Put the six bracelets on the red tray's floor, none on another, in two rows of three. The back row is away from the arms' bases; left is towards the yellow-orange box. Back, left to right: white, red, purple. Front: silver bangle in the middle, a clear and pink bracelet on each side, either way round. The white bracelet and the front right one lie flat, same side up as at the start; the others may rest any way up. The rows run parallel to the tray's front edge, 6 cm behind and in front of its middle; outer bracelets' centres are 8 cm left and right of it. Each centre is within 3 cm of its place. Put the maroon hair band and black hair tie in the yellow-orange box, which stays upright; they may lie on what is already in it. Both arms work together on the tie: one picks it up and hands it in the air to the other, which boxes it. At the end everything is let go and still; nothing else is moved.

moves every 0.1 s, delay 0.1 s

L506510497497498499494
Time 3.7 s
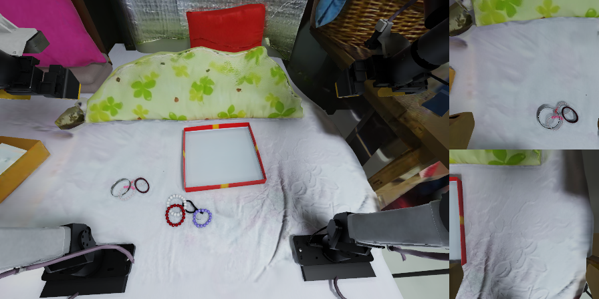C552 R585562346498588547600498508094 L411564332500588547600498505094

L512521494495496499494
L518529491493494498489
L519527489494492499492
L518526489495490499489
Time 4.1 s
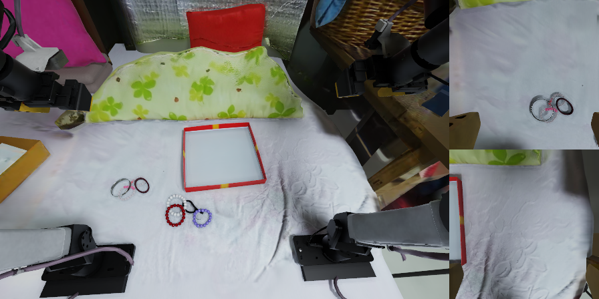C552 R585562346498588547600498508094 L416573330502592538600496505083

L518526489495489499493
L517528489495488499489
L517528490495488499492
L517528490495487499489
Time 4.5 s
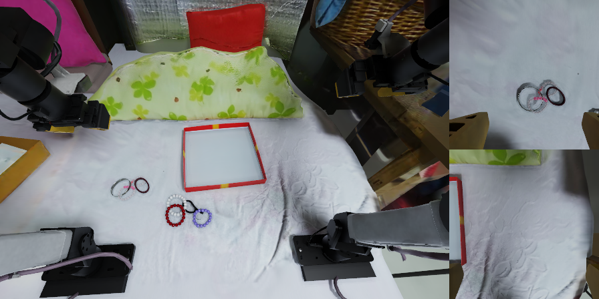C552 R585562346498588547600498508094 L424584326502596529599495511069

L518528491495487500493
L518528491495487499490
L518529491495487499493
L517530491494488499489
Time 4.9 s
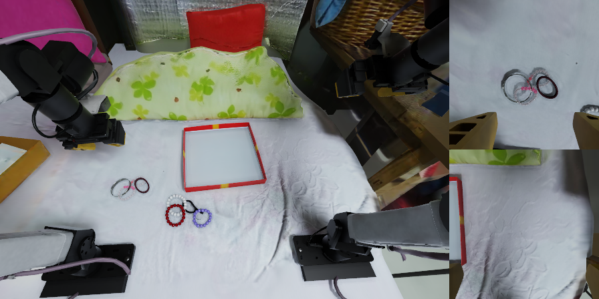C552 R585562346498588547600498508094 L431595322501598520598496520055

L518531491493488499492
L519533492493488499489
L520533492493488499492
L518531492493489499489
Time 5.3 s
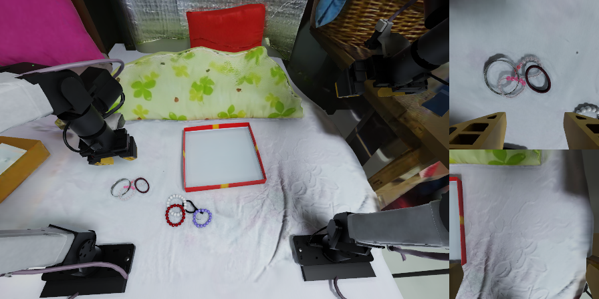C552 R585562346498588547600498508094 L438606318500599511596497528041

L516527493494490499493
L515522494495491498500
L511513496497493498500
L510511497498494498492
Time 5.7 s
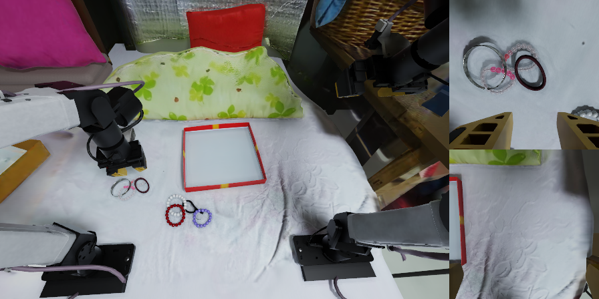C552 R585562346498588547600498508094 L442615315500600503594499535032

L509510498498495499492
L509511497497496499500
L508510498498496499500
L508508498499496499500
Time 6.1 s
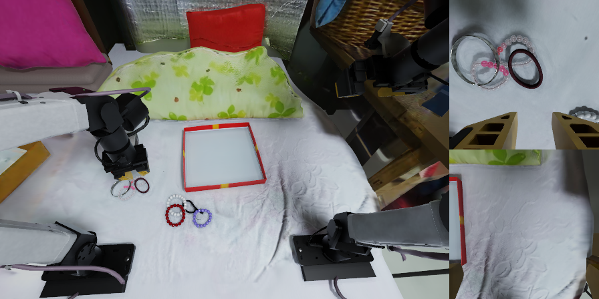C552 R585562346498588547600498508094 L445618314501600500592499538025

L507508498499497499500
L507508498498497499500
L507508499498497499500
L506505499
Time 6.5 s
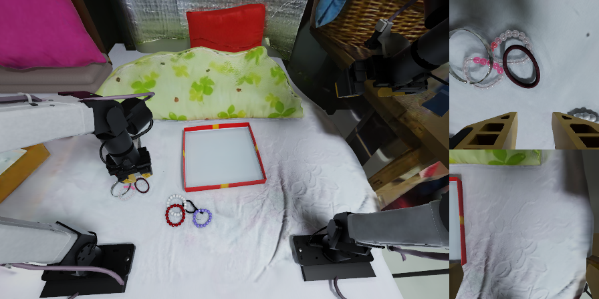C552 R585562346498588547600498508094 L446621313501600498591500540025

L504503500
L503501500
L503501501
L503501501
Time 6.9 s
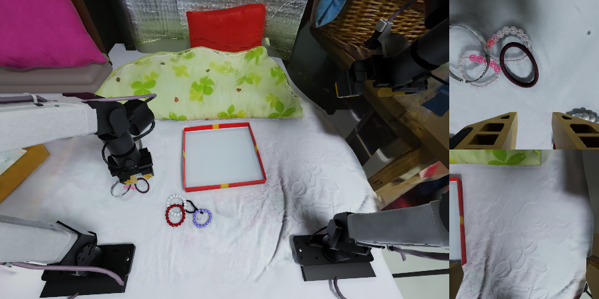C552 R585562346498588547600498508094 L447621313502600497591500541025

L503501501
L502501500
hold
hold
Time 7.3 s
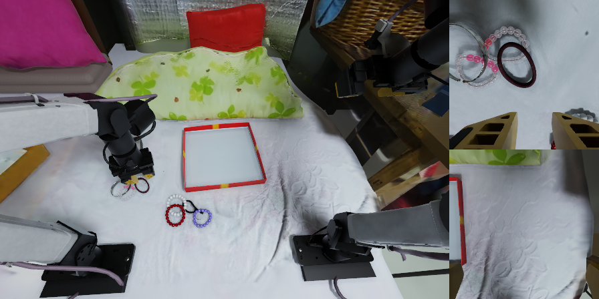C552 R585562346498588547600498508094 L447621313502600497591499542025

hold
hold
L499512502
L498523504
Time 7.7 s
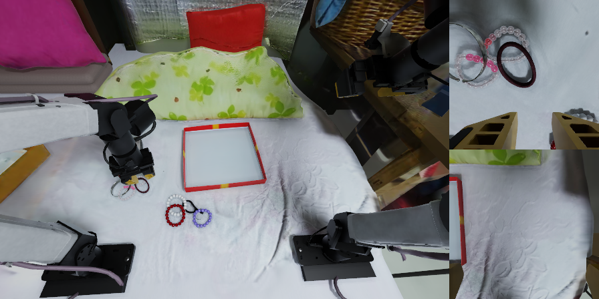C552 R585562346498588547600498508094 L448622314502600498591499542025

L496531503
L495532501
L496528500
L495523499
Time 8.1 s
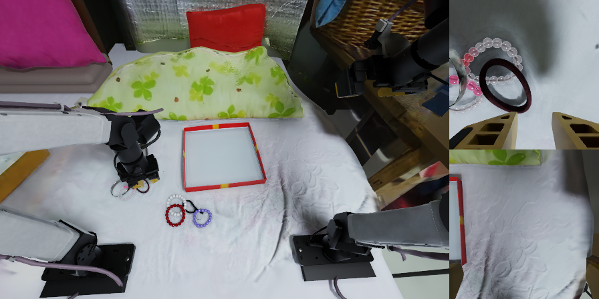C552 R585562346498588547600498508094 L448632315502600498591499542025

L496518498
L497516497498501501500
L497511497497501501500
L496509496496501501500
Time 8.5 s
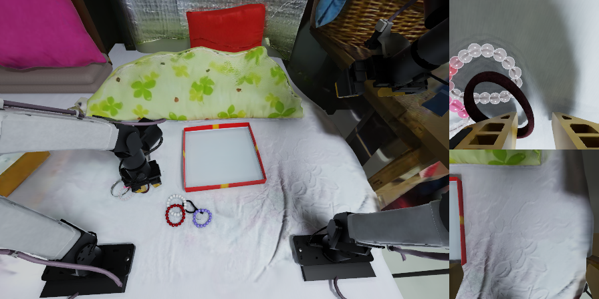C552 R585562346498588547600498508094 L448638315502600498591499542025

L496508496496500501500
L496508496496501501500
L497509496496501501475
L497510496496501501475
L492508495496500503493
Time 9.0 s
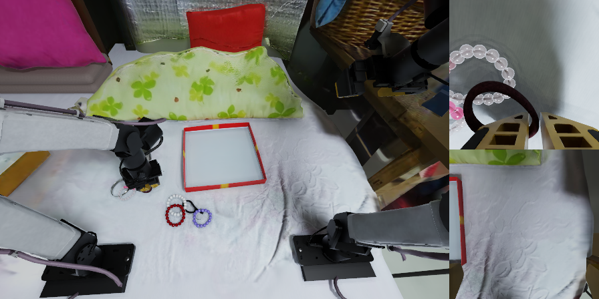C552 R585562346498588547600498508094 L449638315504600498591497542006

L492508494496500503500
L493508494496501503500
L493508494496501503500
L495495501500501502496
L498483508504501500496
L498474508504501500496
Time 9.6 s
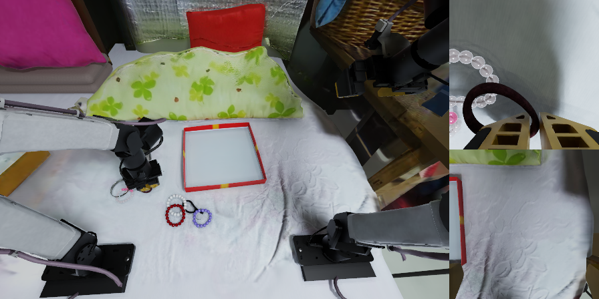C552 R585562346498588547600498508094 L449638315504600498591497542005

L498464507504501500496
L499458511505501500496
L499457511504501500496
L500468512505501500496
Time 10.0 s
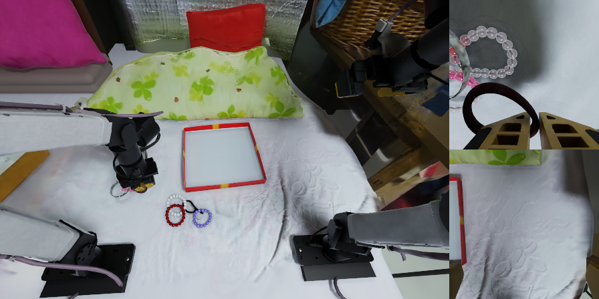C552 R586562346498588547600498508094 L448630312502600493591501542005

L500479514506501499496
L500485513506501499496
L499486511505501500496
L499486511505501500496
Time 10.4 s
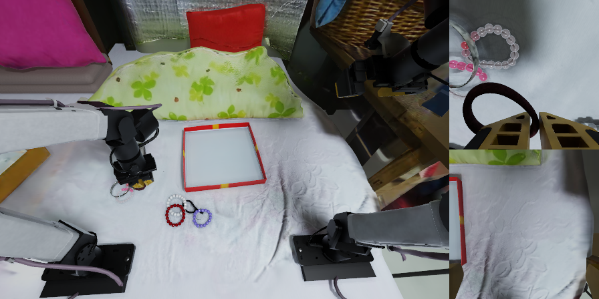C552 R586562346498588547600498508094 L448627312502600493591501542005

L500486512506501500496
L499489511506501500496
L498494506503500500496
L498498503
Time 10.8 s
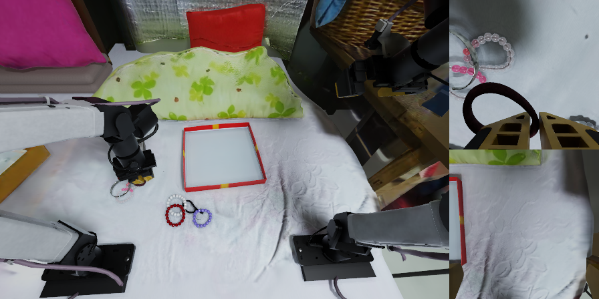C552 R586562346498588547600498508094 L448624315502600497591499542005

L499499501
hold
hold
hold
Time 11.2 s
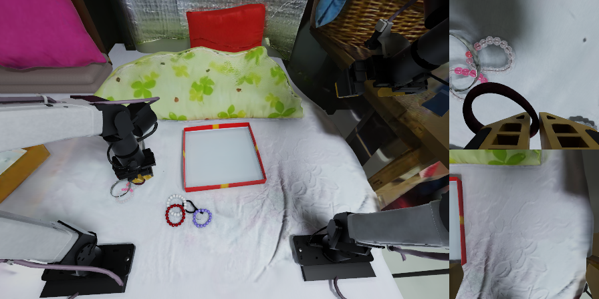C552 R586562346498588547600498508094 L448624315502600498591499542005

L494489501500501500496
L488478502
L478478506502503499496
L470483509503505499496
L463492506501506500496
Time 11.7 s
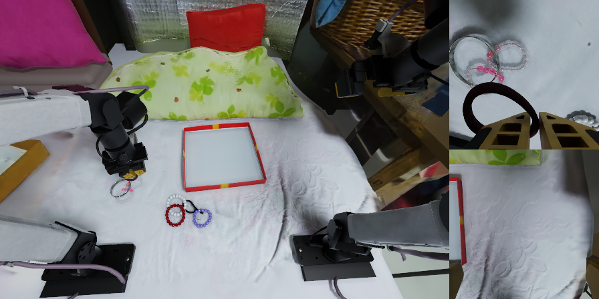C552 R586562346498588547600498508094 L442618316502600498590499543005

L462497505500508500496
L461498506500509500496
L461498506501510500496
L461499506500510500496
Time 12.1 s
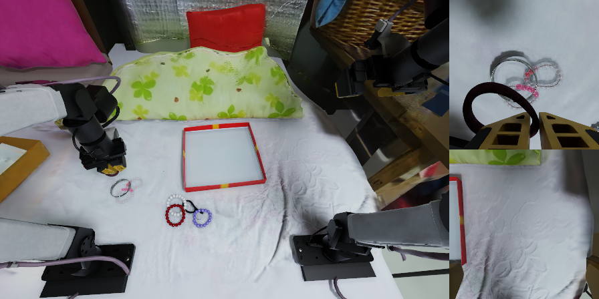C552 R586562346498588547600498508094 L428616318503600498591499542005

L461500506500510500496
L461501506499510499496
L462503505498510499496
L462504505498510499496
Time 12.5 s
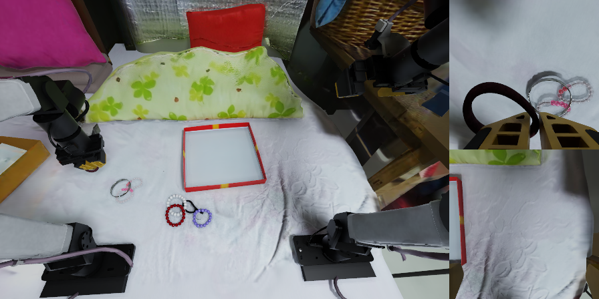C552 R586562346498588547600498508094 L414615320502600500592498538005

L463504506498510499496
L462503506498510499496
L462503506499509499496
L461504506499509499496
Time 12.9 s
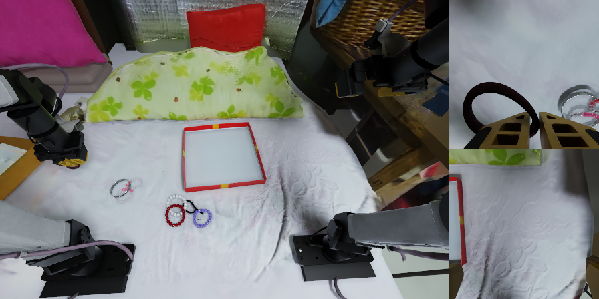C552 R586562346498588547600498508094 L400615322502600499594498534005

L462504506499509499496
L462505506498509498496
L462505506498508498496
L462505507498508498496
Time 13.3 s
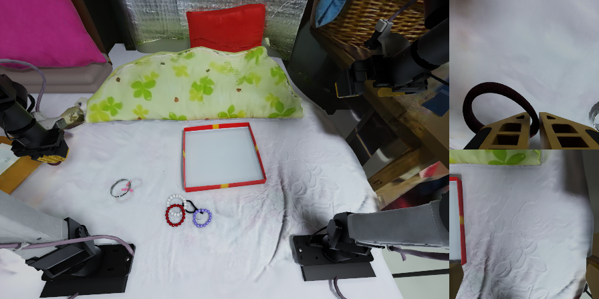C552 R586562346498588547600498508094 L386615324502600500595498530005

L462505507499508498496
L462505507499508498496
L462506506499507498496
L462507507499507498496
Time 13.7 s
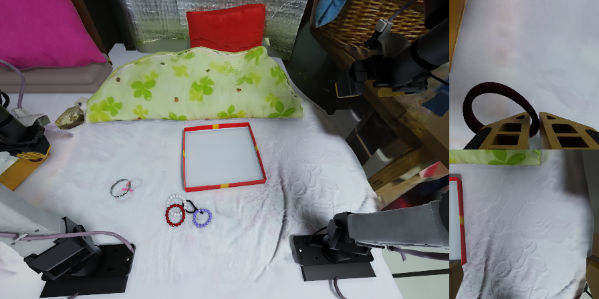C552 R586562346498588547600498508094 L371614326502600499597498525005

L462507507499507498496
L462507507499507498496
L461507507499506498496
L461508507499506498496
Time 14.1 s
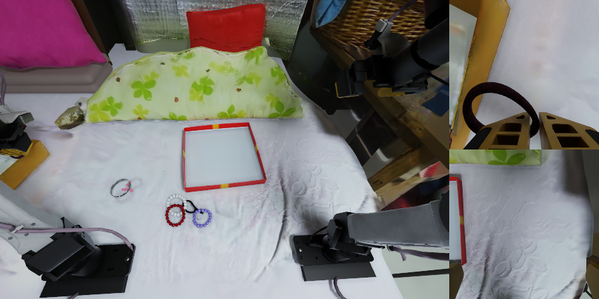C552 R586562346498588547600498508094 L357613328502600499598498521005

L461509507499506498496
L461510507499506497496
L461510508500506497496
L462517507500506497496
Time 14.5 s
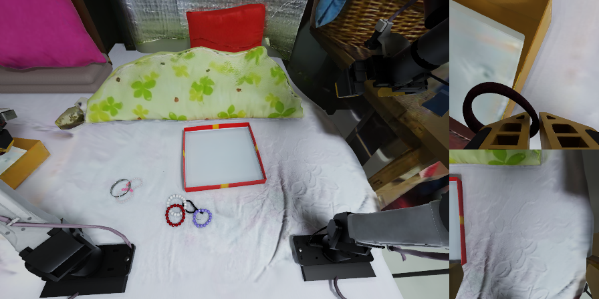C552 R586562346498588547600498508094 L343613330502600498598498518005

L464525506499506496496
L475538503498505495496
L483549502498505495496
L494542501498504495496
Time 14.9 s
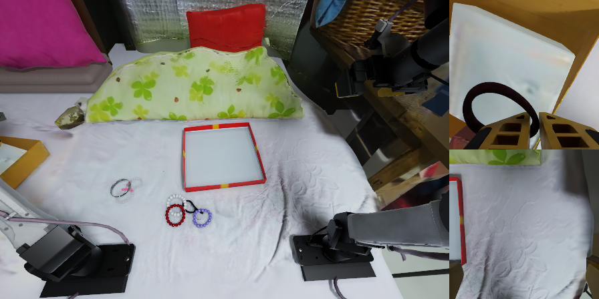C552 R586562346498588547600498508094 L331618331504600497599497514005

L500540500499503495496
L505542498498502495496
L509538495497501493496
L510528495497500493496
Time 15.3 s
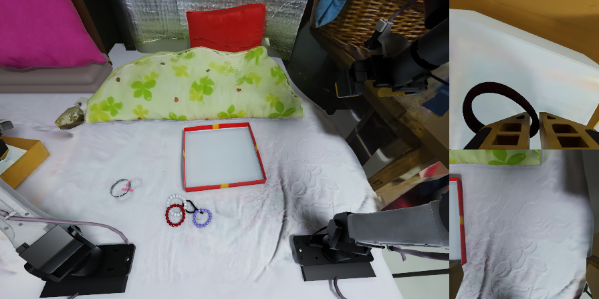C552 R586562346498588547600498508094 L329627331503600497599497511005

L505512501500501497521
L503502505501501499521
L503500505501501499514
L503499505
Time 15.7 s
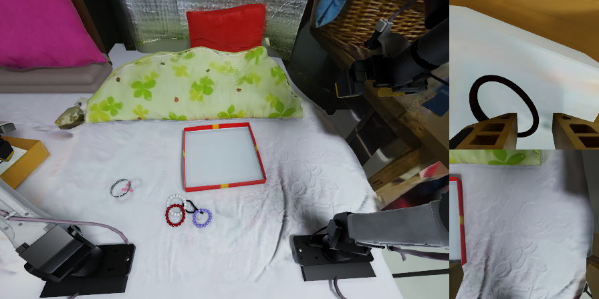C552 R586562346498588547600498508094 L329628331504600497599497511024

L502491505503501501500
L503484505503501501500
L504470504504501502500
L502456505505501504500
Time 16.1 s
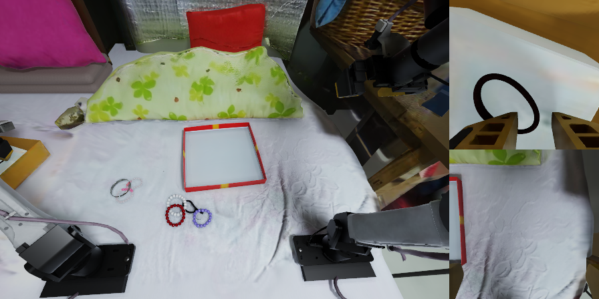C552 R586562346498588547600498508094 L329626331504600497599496511024

L499461507505501505500
L498473507505501505500
L501487506503501502500
L503494504
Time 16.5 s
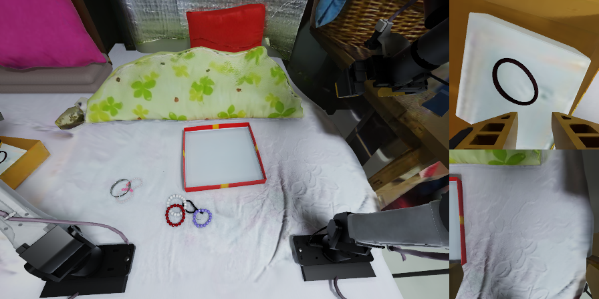C552 R586562346498588547600498508094 L328617332500600499599500510024

L503495505
L502496505
L503497504
L502497503
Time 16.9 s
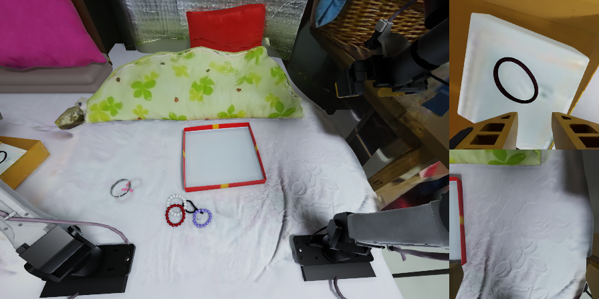C552 R586562346498588547600498508094 L328617332500600500599500510024

L502498503
L501497502
L501498501
L501498501
L501498501
L501498501
L501498501
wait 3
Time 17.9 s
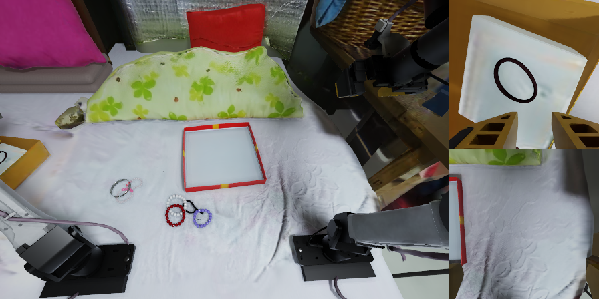C552 R586562346498588547600498508094 L328616332500600500599500510024

hold
hold
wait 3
L513503498500503500500
L525505496500507500500
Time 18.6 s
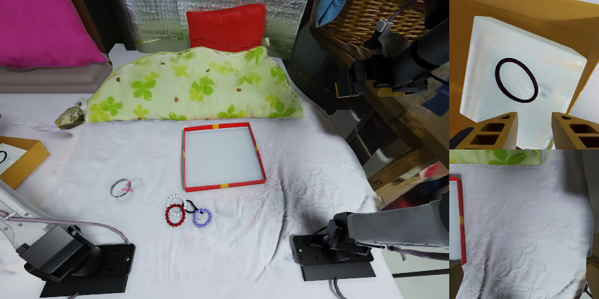C552 R586562346498588547600498508094 L328616332499600501599500510024

L540506493499511499500
L546507493498513498500
L548510493497514497500
L547513491497514497500
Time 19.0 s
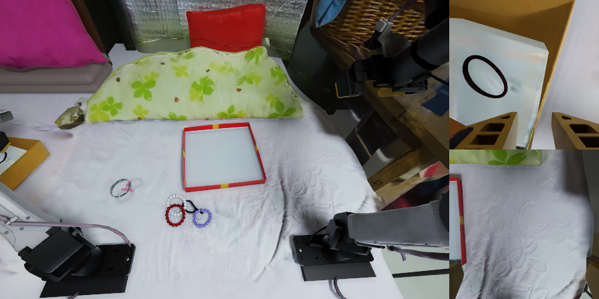C552 R586562346498588547600498508094 L339615331498600502600502500024

L547515491497515497500
L547514490497515497500
L548513490497515497500
L548514490497514498500
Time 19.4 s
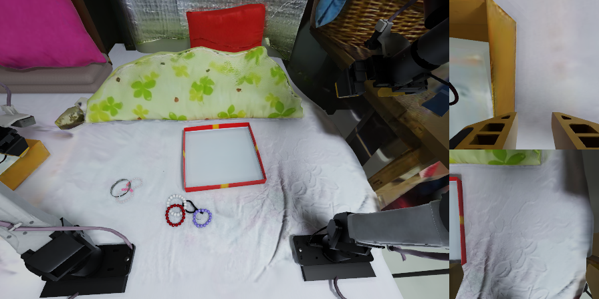C552 R586562346498588547600498508094 L353616329499600501599501485024

L547514490497514498500
L547515489497514498500
L546515488497514497500
L546515487497514497500
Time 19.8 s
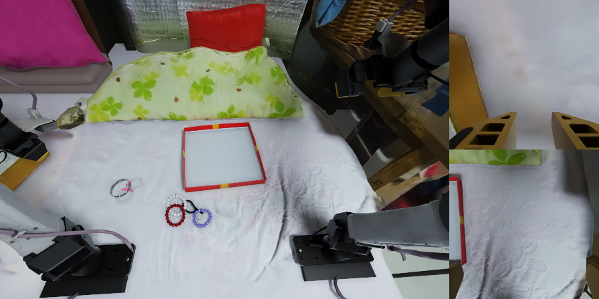C552 R586562346498588547600498508094 L367617327499600501596501470024

L546515488497514498500
L547516488496514498500
L547516488496514498500
L546517487496513498500
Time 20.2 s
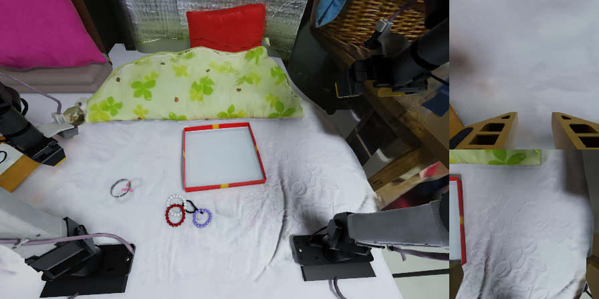C552 R586562346498588547600498508094 L381619325500600501590501456024

L545516486496513498500
L545516486496512498500
L544516486496512498500
L544517486496512498500
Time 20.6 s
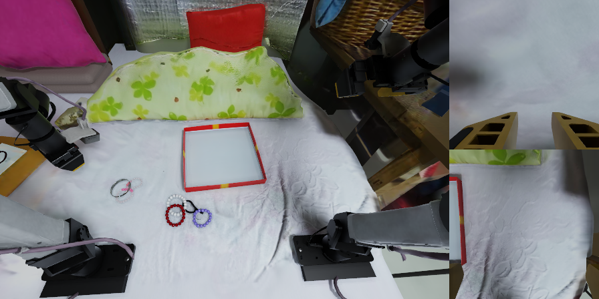C552 R586562346498588547600498508094 L395620323500600500581500442024

L530515487496507499500
L527515487496505499500
L526515487496504499500
L528515486495505499500
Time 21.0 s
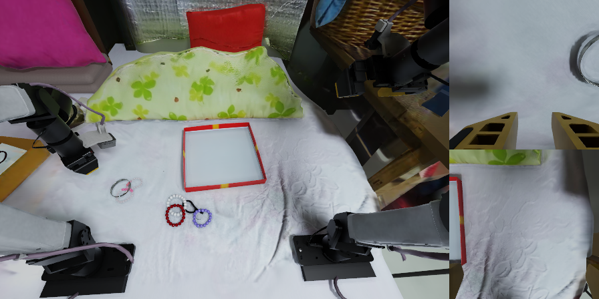C552 R586562346498588547600498508094 L406621322500600500573500432024

L518513488496502499500
L515513489496501499500
L514513488496501499500
L515514488495502499500
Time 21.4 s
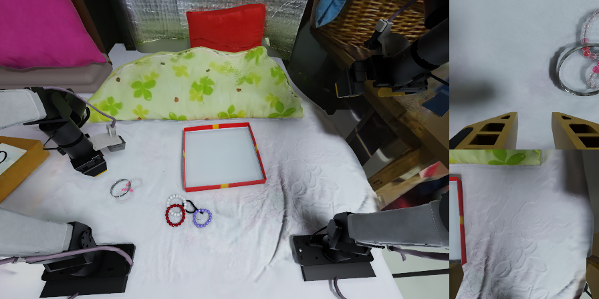C552 R586562346498588547600498508094 L411622321500600500569499428024

L513514488496501499500
L512514489496500499500
L511513488496500500500
L511513489496500500500
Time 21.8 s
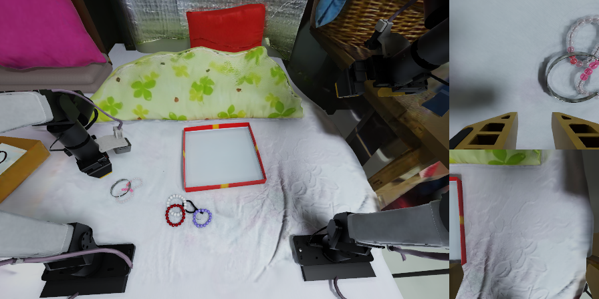C552 R586562346498588547600498508094 L415622321500600499566499425024

L510513488495501500500
L507512489495500500500
L504512489496499500500
L502512489496498500500
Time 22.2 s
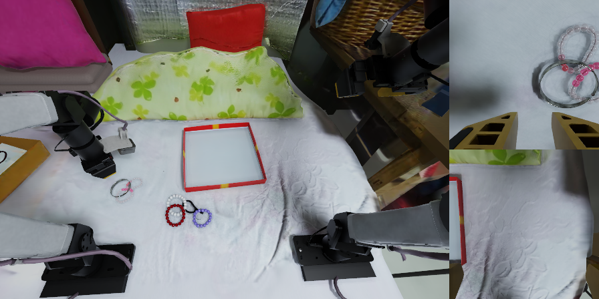C552 R586562346498588547600498508094 L418623321500600499564499423024

L501512489495498500500
L501512489495498500500
L501512489495498500500
L501511491496499500500
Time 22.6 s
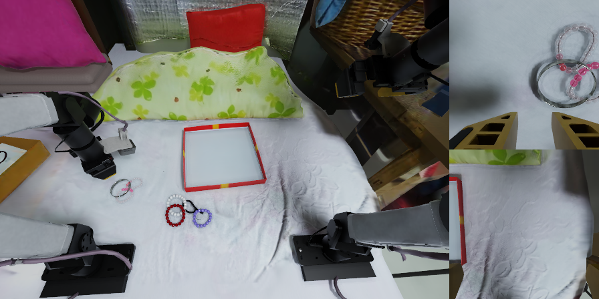C552 R586562346498588547600498508094 L418623320501600498565498424024

L500507495
L500505497
L500503499
L500503499
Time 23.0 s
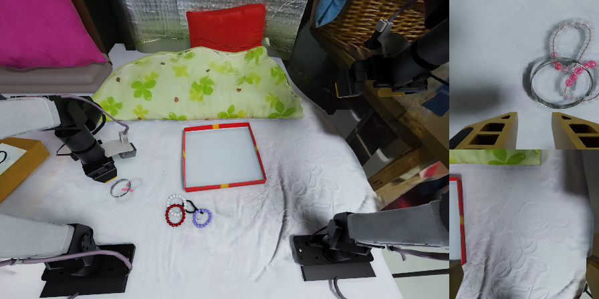C552 R586562346498588547600498508094 L418625318501600496566497425024

L499502499
hold
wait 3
L499512502
L499525503
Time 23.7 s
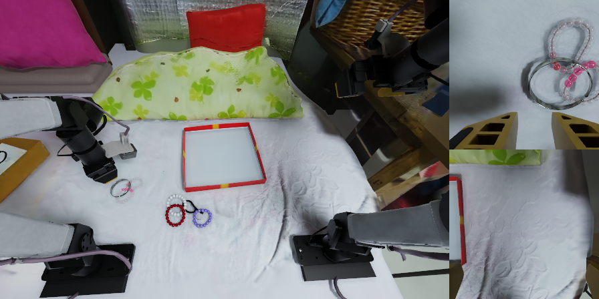C552 R586562346498588547600498508094 L418626318501600496566497425024

L500531499
L500529496
L500522496
L500518496497500500500
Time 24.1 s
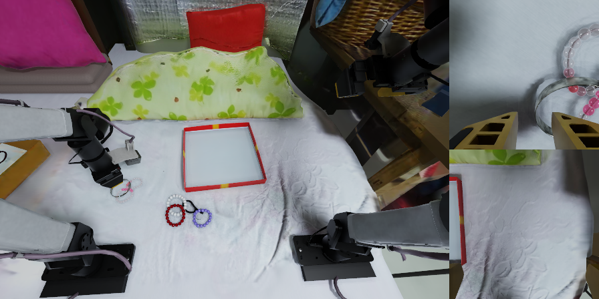C552 R586562346498588547600498508094 L418636319501600496566497425024

L501511496497500500500
L501507497497500499500
L501506497
L500506497
L500507497497500500475
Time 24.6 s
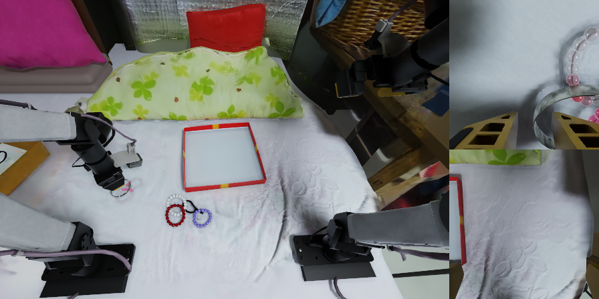C552 R586562346498588547600498508094 L418638318501600495565496425024

L500508497497500500475
L503508493496500498493
L503507493496500498500
L503507493496500498500
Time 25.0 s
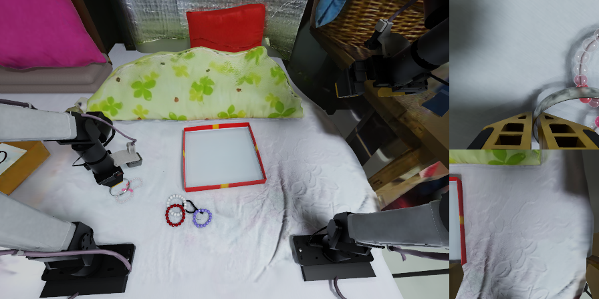C552 R586562346498588547600498508094 L418638319499600496565498424003

L503507493496500498500
L502497500499500498498
L502487506502500499498
L502477506
L501466507503500499498
L501456512506500499498
L500451515508500499498
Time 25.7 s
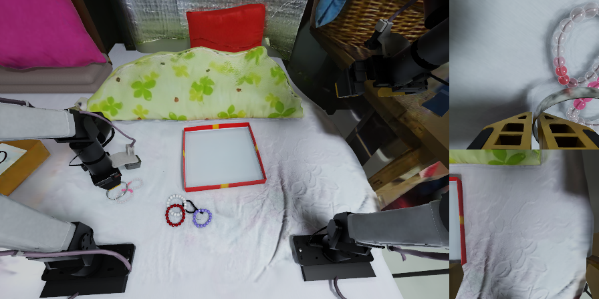C552 R586562346498588547600498508094 L418635315500599489566492425002

L500463515509500499498
L500475516509500500498
L500483513507500500498
L500484513507500500498
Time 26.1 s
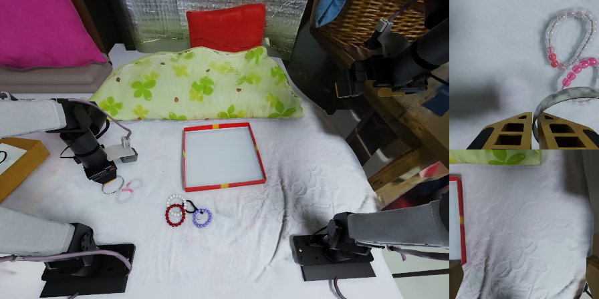C552 R586562346498588547600498508094 L418628316500600490566492425002

L500484513507500500498
L500484514507500500498
L500487511506500499498
L501492506504500499498
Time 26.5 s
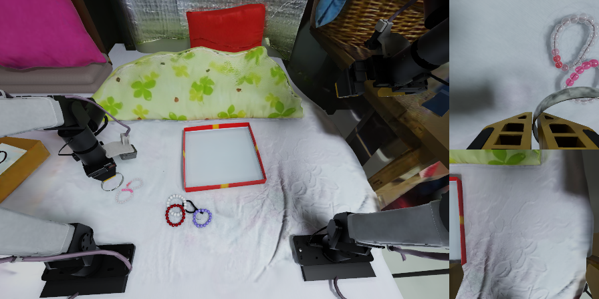C552 R586562346498588547600498508094 L418625318500600494566495425002

L501497502
hold
hold
hold
